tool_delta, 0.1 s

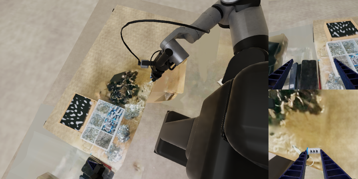R 106 738 326, -27 96 3, 14 1 99, 34. L -227 603 -186, -70 59 40, 49 -1 87, 103. Camera 761, -1 96 29, 100 1 0

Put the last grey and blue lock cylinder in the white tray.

R521493459502501493487 L500500500500500500500
